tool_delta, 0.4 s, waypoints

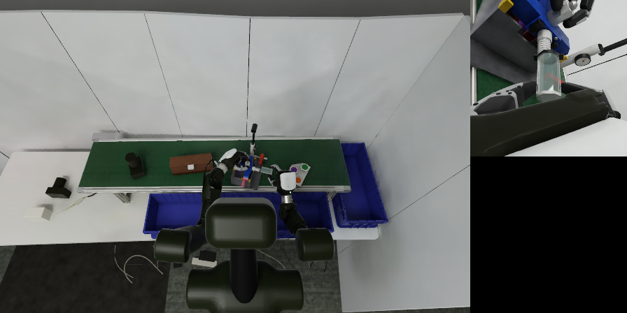R 148 1175 600, -62 37 70, 17 -80 57, 28, tips -5 123 171, -8 170 176, -15 118 112, -34 121 109, -54 124 107. L 41 1145 621, 84 53 -14, 18 -1 98, 23, tips 6 132 165, 8 175 171, 20 125 109, 38 127 108, 58 129 106. Camera 1270, -2 86 51, 100 2 0

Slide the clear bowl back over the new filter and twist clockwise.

R498500493501501499472t500500500i500500500l500500500 L500500502502500499477t500500500i500499500
